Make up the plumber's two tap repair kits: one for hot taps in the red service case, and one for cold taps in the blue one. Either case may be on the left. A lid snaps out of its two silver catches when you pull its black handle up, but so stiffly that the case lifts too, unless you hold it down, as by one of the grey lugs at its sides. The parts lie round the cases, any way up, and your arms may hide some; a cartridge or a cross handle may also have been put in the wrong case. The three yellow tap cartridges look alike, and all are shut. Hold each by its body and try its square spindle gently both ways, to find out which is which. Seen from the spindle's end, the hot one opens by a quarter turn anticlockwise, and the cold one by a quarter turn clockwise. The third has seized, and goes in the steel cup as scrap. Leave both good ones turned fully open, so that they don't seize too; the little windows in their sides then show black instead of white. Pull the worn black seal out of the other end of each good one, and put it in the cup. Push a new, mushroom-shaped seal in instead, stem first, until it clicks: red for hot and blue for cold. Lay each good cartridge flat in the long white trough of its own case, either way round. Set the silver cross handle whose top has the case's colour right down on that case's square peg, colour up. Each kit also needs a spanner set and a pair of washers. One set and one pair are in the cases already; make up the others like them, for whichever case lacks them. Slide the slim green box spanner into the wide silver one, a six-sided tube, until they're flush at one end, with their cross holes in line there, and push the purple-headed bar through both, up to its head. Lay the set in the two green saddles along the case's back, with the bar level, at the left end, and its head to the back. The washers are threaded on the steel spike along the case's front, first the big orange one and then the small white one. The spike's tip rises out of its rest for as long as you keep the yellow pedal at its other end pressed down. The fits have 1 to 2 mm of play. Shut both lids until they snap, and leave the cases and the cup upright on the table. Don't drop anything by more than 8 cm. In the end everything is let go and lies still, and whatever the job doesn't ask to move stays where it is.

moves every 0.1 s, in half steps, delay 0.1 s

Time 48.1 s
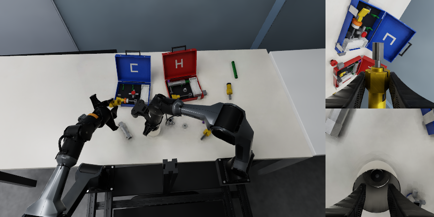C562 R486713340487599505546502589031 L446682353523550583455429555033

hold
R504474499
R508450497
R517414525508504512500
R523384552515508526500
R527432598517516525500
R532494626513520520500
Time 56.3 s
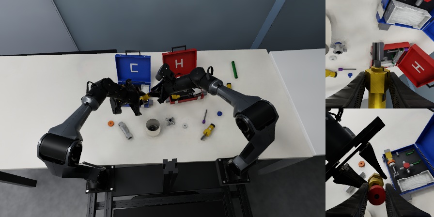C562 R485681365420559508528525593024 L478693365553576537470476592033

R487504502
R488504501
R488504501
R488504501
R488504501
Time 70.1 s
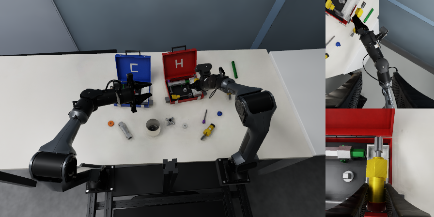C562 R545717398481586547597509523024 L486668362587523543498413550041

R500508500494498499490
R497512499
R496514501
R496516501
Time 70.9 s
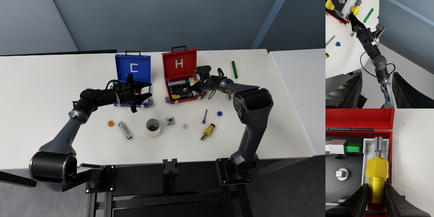C562 R545721399482587545597508523024 L486668362587523543498413550041

R496500498
R496500498
R496502498
R496500498
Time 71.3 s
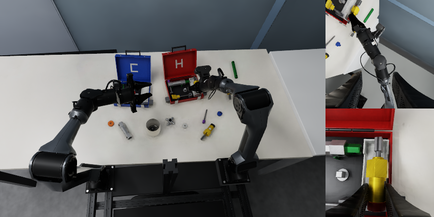C562 R545721399482587545597508523024 L486668362587523543498413550041

hold
hold
hold
R497500499498500501514
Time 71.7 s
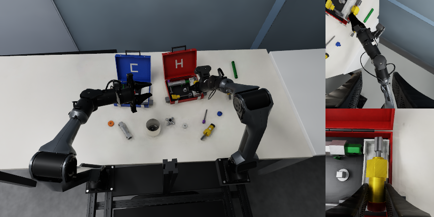C562 R545721399482587545597509523024 L486668362587523543498413550041

R499500498498500501507
R499500498
hold
hold
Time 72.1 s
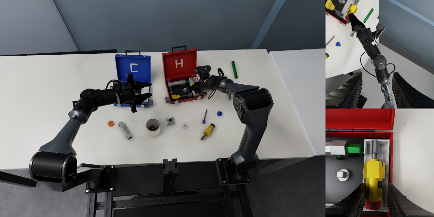C562 R545721399481587545597509523031 L486668362587523543498413550041

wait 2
R504480488
R507460478
R512442439494518509500
R518438401487538516500
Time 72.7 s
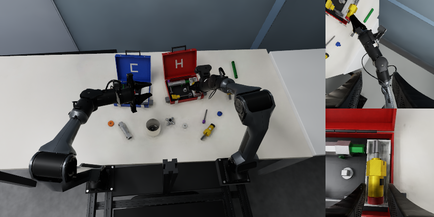C562 R545716396480587545597511521031 L486668362587523543498413550041

R521454370478556522500
R518468358474564522500
R515484355473566518500
R517494356474568515500
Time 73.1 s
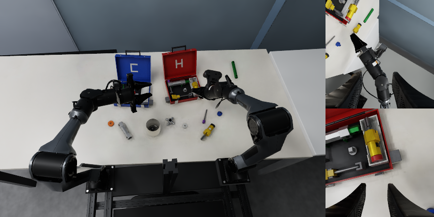C562 R548708374484590541596523486031 L486668362587523543498413550041

R516506359477566508500
R515516362479562505500
R518534365478554493523
R520550368478550486523
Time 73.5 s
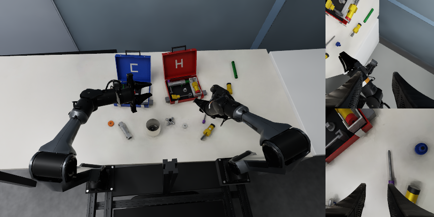C562 R549709352493594533585523452042 L486668362587523543498413550041

R522564393478538471511
R523572417477528462500
R520552455485514471500
R520530477492508481500
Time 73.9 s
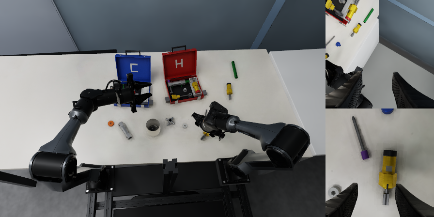C562 R549719338511597522578505437053 L486668362587523543498413550041

R517512489498502489500
R516508492497500492500
R516508492497500492500
R516508492497500492500
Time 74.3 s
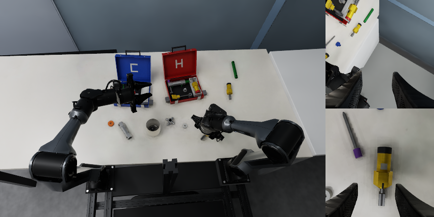C562 R550720337513597522577504436053 L486668362587523543498413550041

R513506494498500494500
R508504497
R504502499
hold
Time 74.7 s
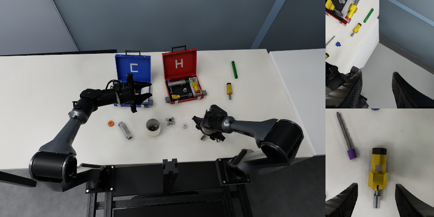C562 R551720336515597521577501436053 L486668362587523543498413550041

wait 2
R505522504500504500500
R507544507
R505550511
R498544516502502506500
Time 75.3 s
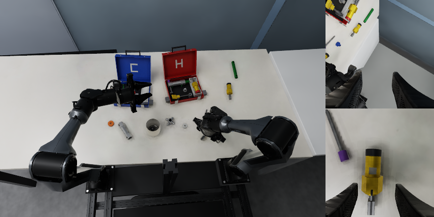C562 R554726336519596519576498436053 L486668362587523543498413550041

R495526513503502505500
R495512511
R494504506
R493502504
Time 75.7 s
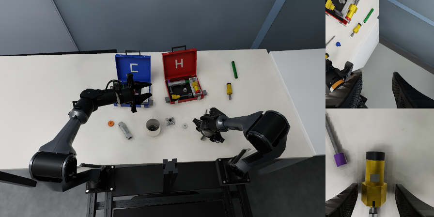C562 R554729337518596520576499435053 L486668362587523543498413550041

R493500504501502504486
R493500504501500504486
R495500503501500504493
R497500502
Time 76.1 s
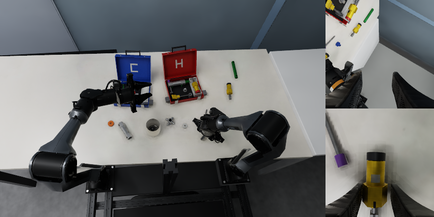C562 R553729338517596520576500435039 L486668362587523543498413550041

hold
hold
R499500498500502500480
R499500498500502500480
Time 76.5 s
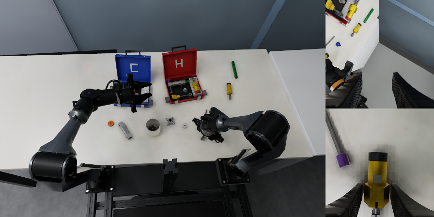C562 R553729338516597520576501435033 L486668362587523543498413550041

R500500500500500500487
R500500500500500500487
R500500500500500500487
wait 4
R498476501501502502490 L499514491513508527482
R496452501503502505490 L495528482525514555482
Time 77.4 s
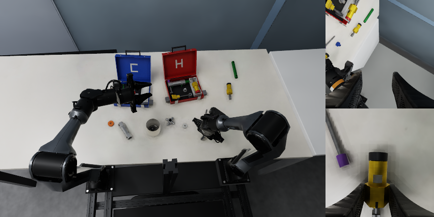C562 R553729338516597520576501435033 L486668361587525543501413549032

R461422517510514529490 L491532480539520575492
R426402533517524554490 L490528482548524581500
R390400548514530568490 L490526485552526581500
R370404554508532572490 L488524486556528580500
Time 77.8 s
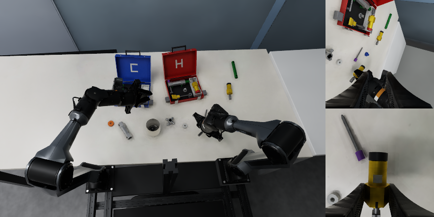C562 R545717340498597524565520426033 L485675356576552539546415525024

R358414557501528569490 L487526485561530577500
R349416563500524568490 L487526485562534574500
R348424564496518563490 L493516493544522548500
R348428564496516558490 L496508501523510523500
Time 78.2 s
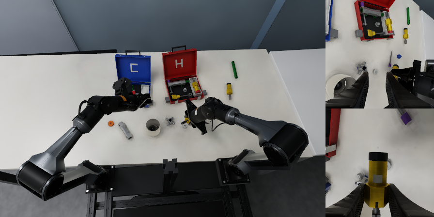C562 R522706348467592524542536417032 L483680352559568544578439490024

R351428564496512555490 L501498504509502506500
R351424564499510552490 L503494505
R368428558503506544490 L505494504
R384432549506504537490 L505492504
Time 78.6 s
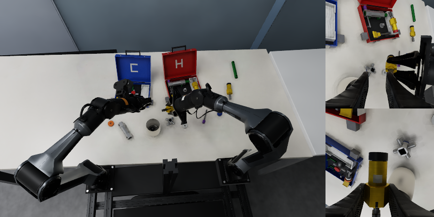C562 R500697357446581523525541412032 L483681352557568546580441488024

R427452532507502524490 L505494504
R460466520506500513490 L502494503
R481476511507500507490 L502496503
R486480512506500506490
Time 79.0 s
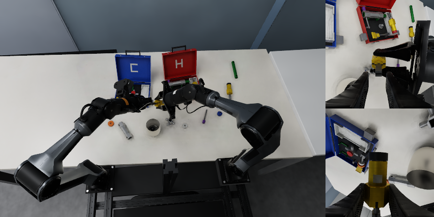C562 R492694360439576523520543412032 L483680353557568546580441487024

R488480511506500506490
R488480511506500506490
R490482509507500503490
R493488507
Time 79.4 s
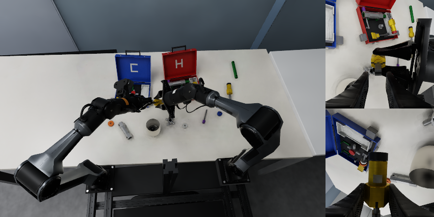C562 R491692361438575525519545413032 L483680353557567546580441487024

R498492504
hold
hold
hold
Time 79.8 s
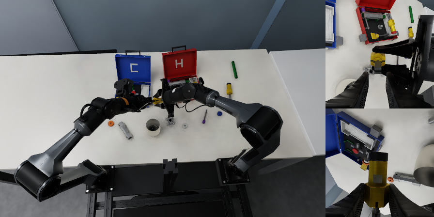C562 R490692361438574526519546413032 L483680353558567546580441487024

hold
hold
L509512510
L521524520
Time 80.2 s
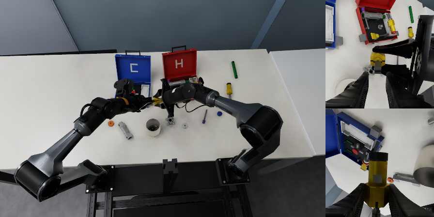C562 R491692361438574526519546413033 L483680353558567547580441487024

L526530524
L525534522
L516524513
L507516507
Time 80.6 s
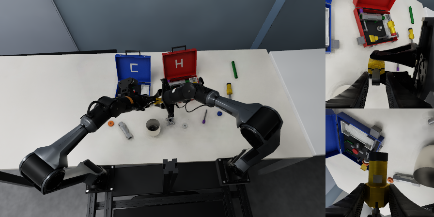C562 R491692361438574526519546413033 L487683357558567547579441486024

L501512502
L499510498
L499510498497500499495
L499510498497500499495
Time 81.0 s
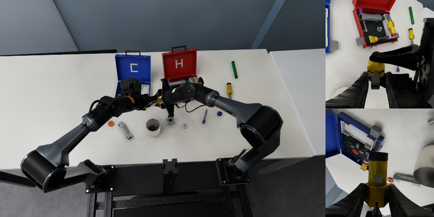C562 R491692361438574526519546413033 L487684357558567547579441486022

L499510498497500499494
L499510498
L499506498
L499504498
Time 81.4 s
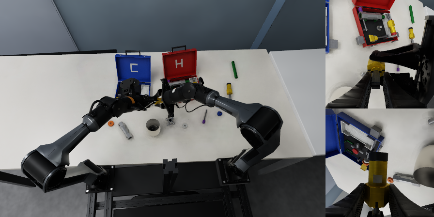C562 R491692361438574526519546413033 L488685357558567546579441486016

hold
hold
L498500501500500500495
L498500501500500500495
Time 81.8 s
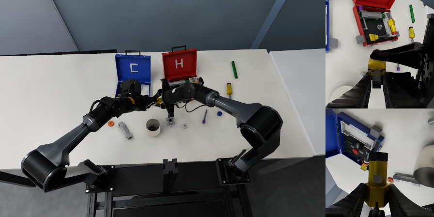C562 R491692361438574526519546413033 L488685357558567546579441486014

L500500500500500500494
L500500500500500500495
L500500500500500500495
L500500500500500500495
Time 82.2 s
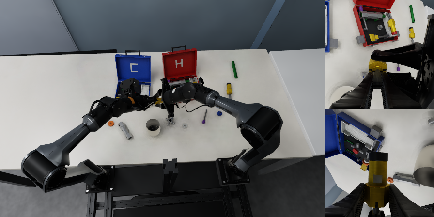C562 R491692361438574526519546413033 L488685357558567546579441486011

L500498500500500500495
L500498500515516512506
L500498500529530522500
L500498500540542531500
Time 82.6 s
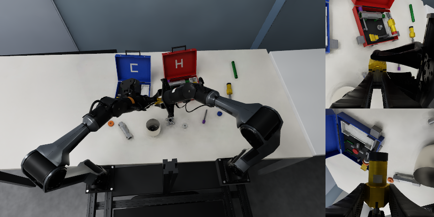C562 R491692362438574526519546413033 L488685357558567546580445479011

L500498500544546533500
L499498498531532525500
L497498499517518515500
L497498499508506504500
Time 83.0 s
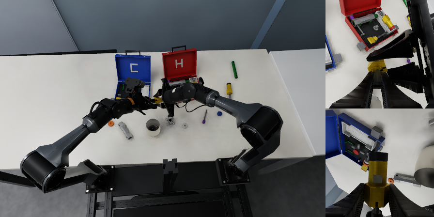C562 R491692362439574526519546413033 L488685357558567546580461455011

L499498498505504504500
hold
hold
hold
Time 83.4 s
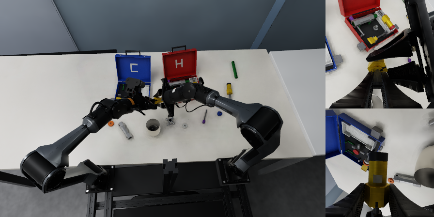C562 R491692362439574526519546413033 L488685357558567546580462454011

hold
hold
hold
L497498499521522517500
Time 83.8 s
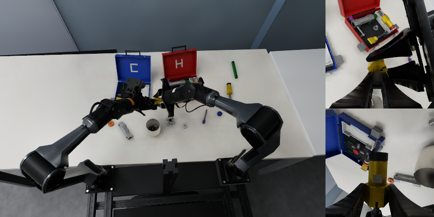C562 R491692362438574526519546413033 L488685357558567546580463453011

L497498499541544533500
L498498501556558544500
L498498501558562547500
L499498503555558542500
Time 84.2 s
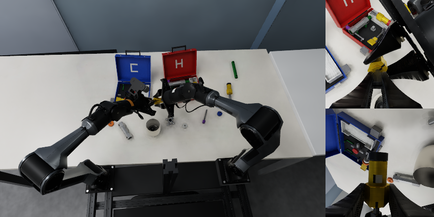C562 R491692361438574526520546413033 L488685356558567547567495426011

L499498503552556542500
L499498503550554539500
L499498503547552538500
L499500503547552538500
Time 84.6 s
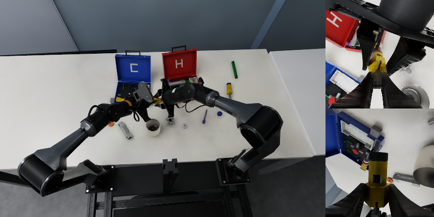C562 R491692361438574526519546413033 L487685356558567547535531412011

L499500503547550538500
L499500503531534525500
L499498503515516512500
L499500503506508506500
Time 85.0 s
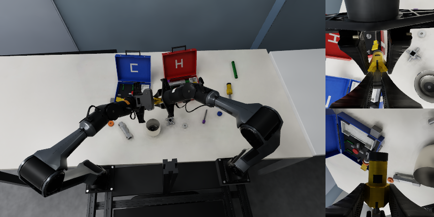C562 R490691362438574526519546413033 L487685357558566547512550414012

L500500500505506504500
L500500500504504502500
hold
hold
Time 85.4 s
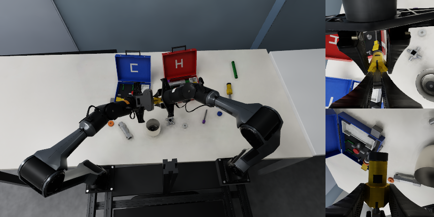C562 R490691362438574526519546413033 L487685357558566547511551415012

hold
L500500500501502502514
L500500500501502502510
L500500500497498499505
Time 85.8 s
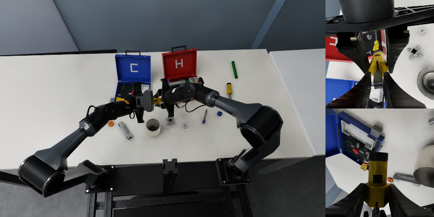C562 R491692361438575525520546413033 L487685357558566548506555416023

L500500500495496496500
L502500499495496496500
L502498499495498496500
L488484489
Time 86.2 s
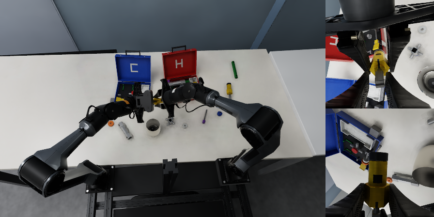C562 R491692361438575525520546413033 L487685357557567548508553416022

L474468476
R518502490520470491490 L478468478
R537502480544438480490 L489478488
R545504470560412474490 L498488497
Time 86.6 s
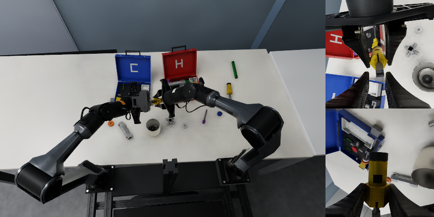C562 R492691360438574524533553422033 L484682354558567546509551415022

R547510466565404471490 L499490498
R543510467564400474490 L500490500
R539510469565400475490 L500490500
R538510470565400478490 L500492500
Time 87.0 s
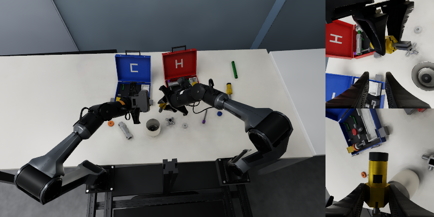C562 R499691355437575517571566476033 L484682354558567546509551415022

R538510470566400480490 L500494500
R536510468566400484490 L496486486493496490500
R536508468566400487490 L493476471485494481500
R535508467565402490490 L518486459453490462500
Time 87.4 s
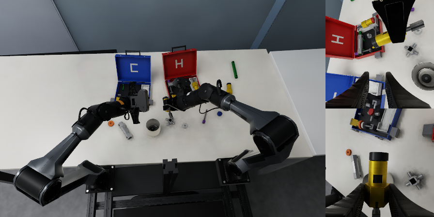C562 R504692351436576511572555542033 L483680352559566546512550414022

R535506467568402493490 L545502453427490445500
R539508464567404496490 L572516454408492439500
R538506463568406497490 L585526457399494440500
R543506459568410500490 L589528460401500446517
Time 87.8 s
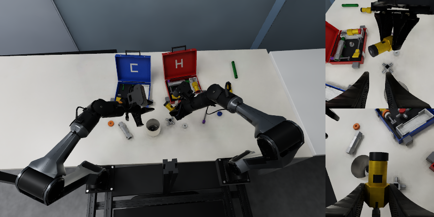C562 R511692346435575506537525589033 L491680345576561522525504403022

R545506455569412502490 L586526459405502453517
R531506467545440503490 L559516473438504469509
R514504478521468503490 L532506486467502484500
R503502486502490503490 L514500493487502492500
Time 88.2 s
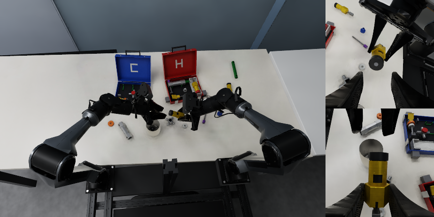C562 R516693342433574504500495600033 L501683341587549502524462410039

R501502490495498503490 L511502495495502496500
R499502488495498503490 L508504494495502496500
R499502488494498502490 L507506496
R501502490494498502490 L507506496
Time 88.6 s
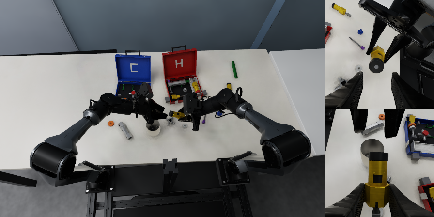C562 R516693341432574504500495600033 L501683341588548501523460411039

R501502494 L504506495
L502504496
L501504497
L499504498
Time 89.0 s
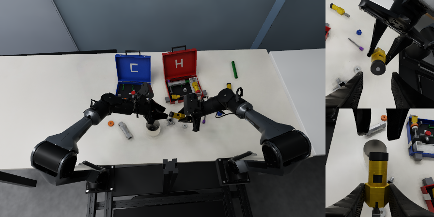C562 R517692341432573502499497600033 L502683341588547501522460411039

L499504498
hold
hold
hold
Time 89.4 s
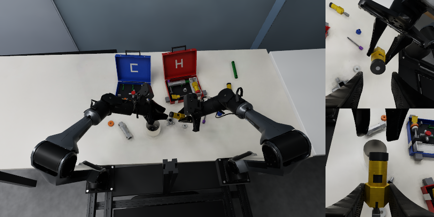C562 R517692341432573502499497600033 L502683340588547500522460411039

hold
L517504500
L534508504497498499500
L539512505
L537512511
L523504516502494499500
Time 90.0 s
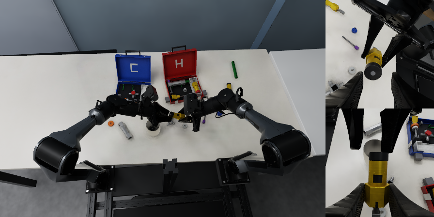C562 R517693341432573502499497600033 L507686339588547497521457412039

L511498517504496499500
L503494515504496499500
L502492513504496499500
L502492513504496499491
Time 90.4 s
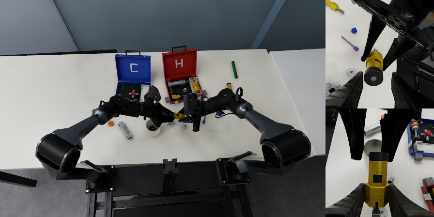C562 R517693341432573502499497600033 L509687339588547498521456413039

L502494513506496501491
L502494511504498499495
L502496506
hold
